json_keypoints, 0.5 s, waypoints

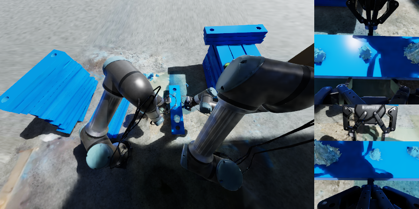R 457 -172 66, -5 49 -87, 99 11 0, 0. L 441 -39 49, 5 -49 -87, -99 -11 1, 88. Camera 73 -3 940, 41 9 -91, 11 -99 -5
{"right": {"points": [463.0, -230.9, 170.7, 446.8, -173.0, 66.4, 466.7, -170.9, 66.4]}, "left": {"points": [435.0, 20.1, 153.6, 387.4, -45.1, 49.8, 494.4, -33.4, 49.2]}}

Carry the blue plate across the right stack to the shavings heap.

{"right": {"points": [472.5, -187.6, 172.9, 456.1, -128.8, 69.1, 476.1, -126.6, 69.2]}, "left": {"points": [447.4, 58.3, 160.7, 400.5, -8.4, 57.5, 507.5, 3.1, 57.6]}}
